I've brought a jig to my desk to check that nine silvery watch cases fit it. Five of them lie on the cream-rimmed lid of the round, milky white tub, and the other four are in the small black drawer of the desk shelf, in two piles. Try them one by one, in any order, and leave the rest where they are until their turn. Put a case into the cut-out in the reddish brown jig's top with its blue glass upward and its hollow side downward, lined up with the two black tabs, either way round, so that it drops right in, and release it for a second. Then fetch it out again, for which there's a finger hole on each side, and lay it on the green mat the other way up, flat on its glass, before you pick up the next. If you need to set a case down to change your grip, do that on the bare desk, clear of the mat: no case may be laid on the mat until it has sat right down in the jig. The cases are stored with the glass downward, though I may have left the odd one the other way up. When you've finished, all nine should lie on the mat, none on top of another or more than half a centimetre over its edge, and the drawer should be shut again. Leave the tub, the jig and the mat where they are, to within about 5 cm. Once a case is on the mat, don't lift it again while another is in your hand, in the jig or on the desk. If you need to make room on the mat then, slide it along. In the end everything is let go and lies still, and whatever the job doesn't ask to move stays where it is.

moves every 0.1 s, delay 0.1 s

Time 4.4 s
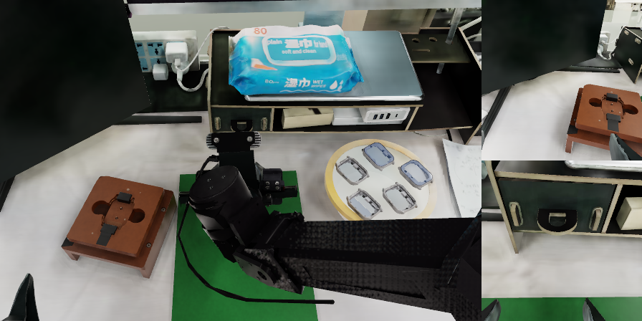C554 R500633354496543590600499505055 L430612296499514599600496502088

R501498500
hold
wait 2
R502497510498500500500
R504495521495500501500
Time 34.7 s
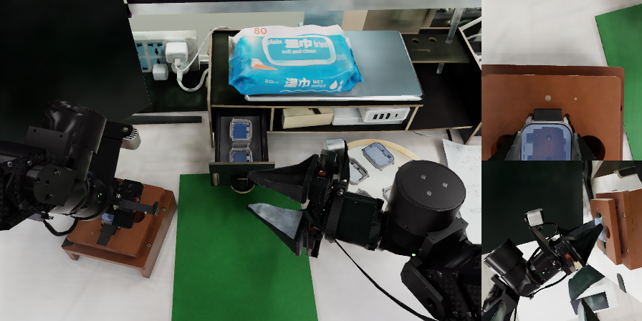C554 R503605323407509537500597476049 L456629332509591540597501477037

L501484500
L500493499
L500501498
L500505499
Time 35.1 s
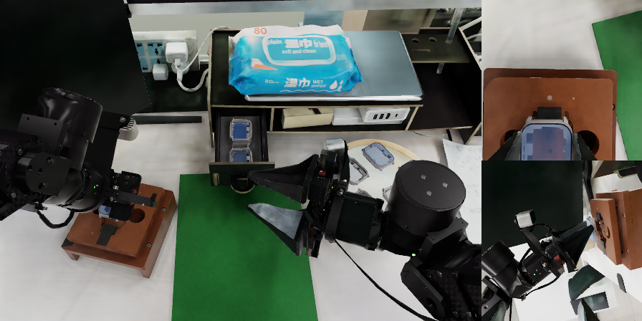C554 R503605323407509537500597476049 L456626332509591540597501477037

L501505500
L501503501
hold
hold
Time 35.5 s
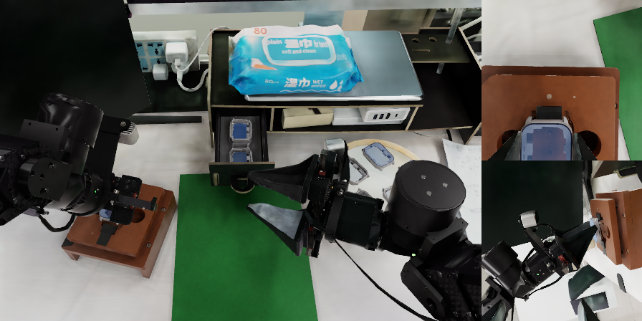C554 R503605323407509537500597476049 L456627332509591540597501477037

hold
L503491499499499497490
L506482498499498493490
L521472493497496487490
L536466488496495481490
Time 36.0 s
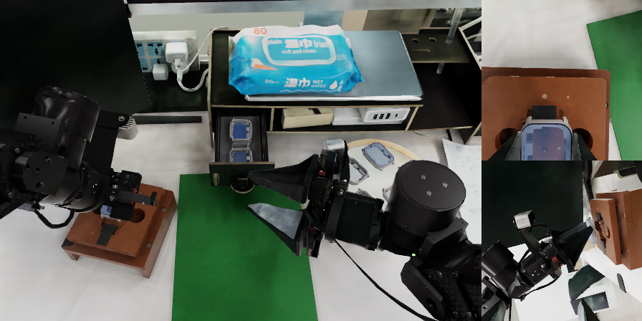C554 R503605323407509537500597476049 L458624332513591539598495478036

L542470486495495479490
L538477487494495480490
L527485491495495486490
L527485491495495484490
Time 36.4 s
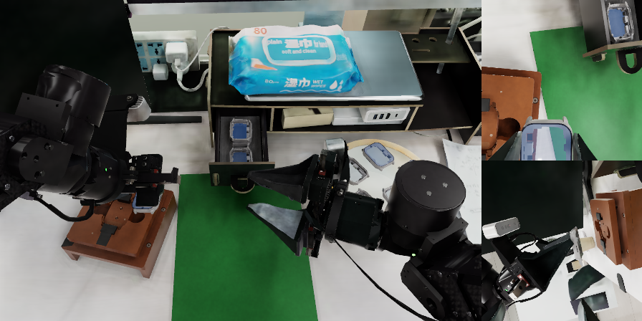C554 R503605323407509537500597476049 L471614329532587537595472485036

L530484491495494481490
L531484492496494478490
L529486493495494477490
L524488495495494477490
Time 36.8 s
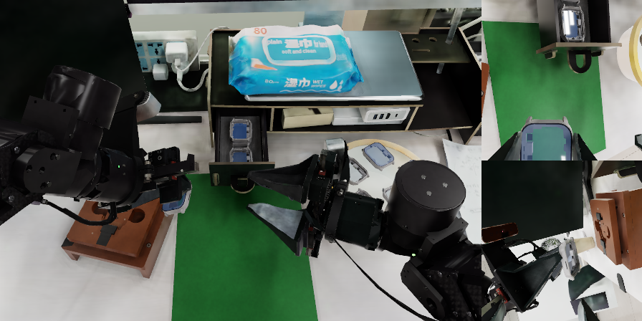C554 R503605323407509537500597476049 L481610326549580535587450493036

L523488497495494477490
L520488498496494477490
L518488498496494477490
L515489499496494477490
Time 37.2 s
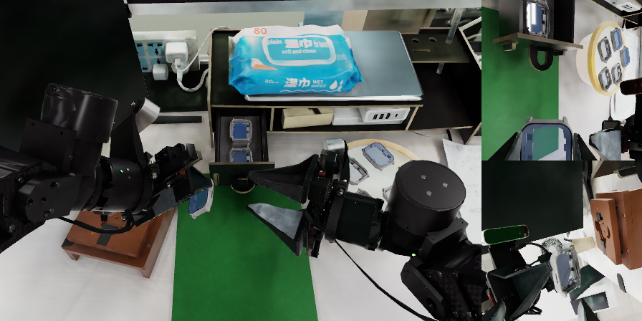C554 R503605323407509537500597476049 L488609325566566535570429504036

L513489501496494477490
L512489501496494477490
L512488501496495476490
L512487500496495476490
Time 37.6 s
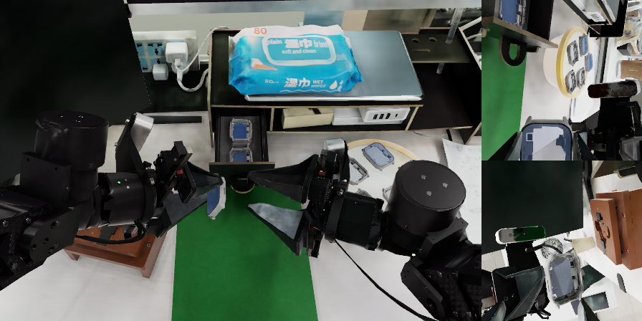C554 R503605323407509537500597476049 L492608324579549538547413513036

L512487500497495477490
L509489500499497485490
L509490500498497486490
L509492500497497484490
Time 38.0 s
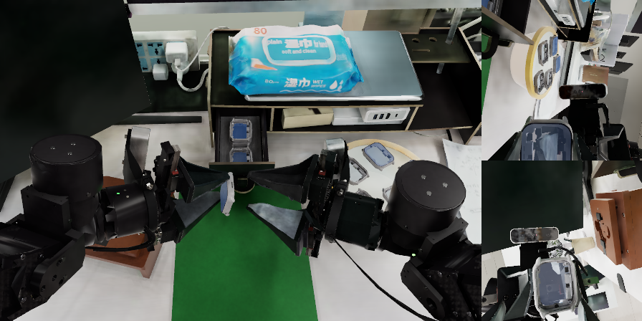C554 R503605323407509537500597476049 L495606324585531543525405519036

L508494500498497485490
L508492501499497486490
L508492501499497486490
L506494502499497489490
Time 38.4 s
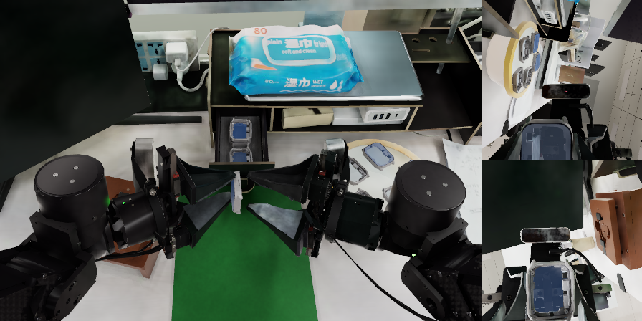C554 R503605323407509537500597476049 L498606324588517545507403523036

L503494502500498494490
L501494501501499497490
L500496501
L500497500
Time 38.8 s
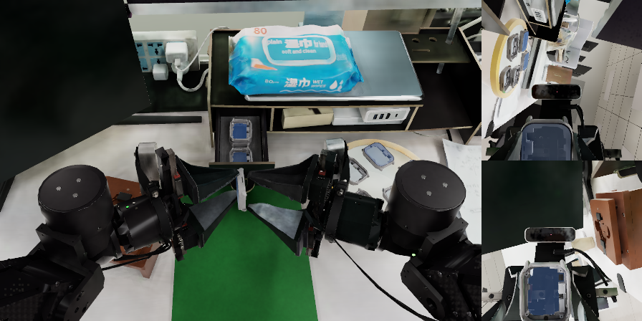C554 R503605323407509537500597476049 L499605324588512547500403523036

L500497500
L500498500
hold
hold
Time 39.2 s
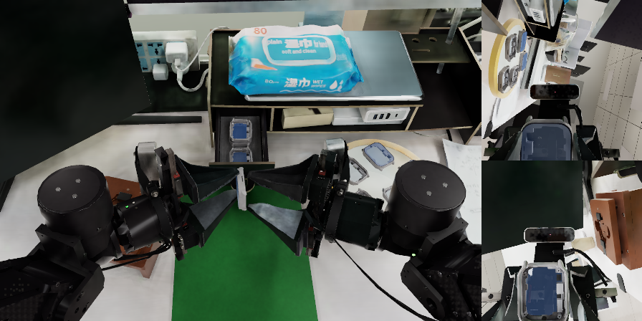C554 R503605323407509537500597476049 L499605325588511547500403523036

hold
L501500500
L503500500
L506500501
L507501501
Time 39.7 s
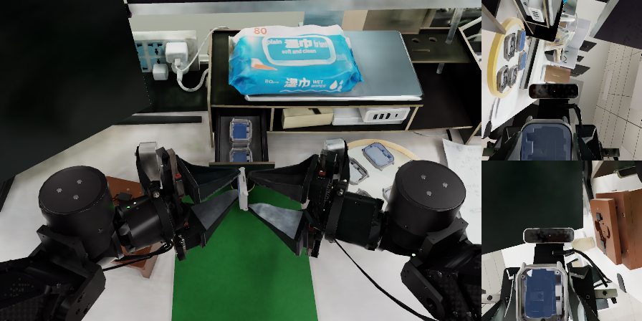C554 R503605323407509537500597476049 L500604324588511547500403523036

L506501501
L503500502
L501499502
hold
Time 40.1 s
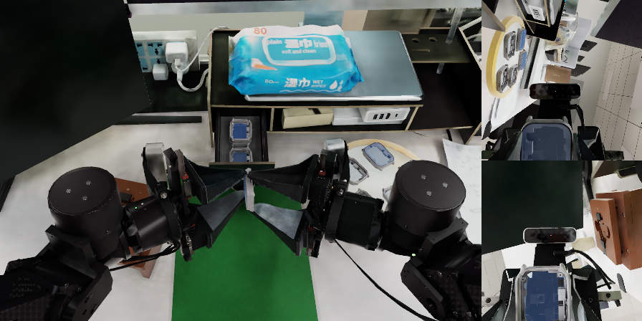C554 R503605323407509537500597476049 L502605324588511547500403523036

hold
R500500500500500500480
R500500500500500500480
R500500500500500500489
